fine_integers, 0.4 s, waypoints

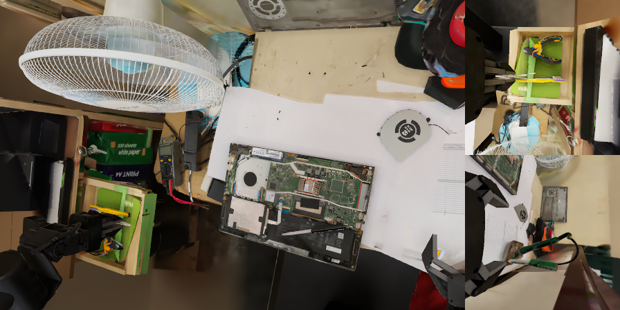R 247 -223 104, 94 17 -29, 19 -98 2, 107. L 63 515 91, 7 4 -100, 99 7 8, 10. Camera 325 -144 855, -5 44 -90, 18 -88 -44
24692,-22259,10415,-24360,-2525,-18120,10660,6335,51455,9110,21182,22827,1244,954

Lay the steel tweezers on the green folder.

24692,-22259,10415,-24360,-2525,-18120,10660,4617,54413,7662,21637,22910,377,0
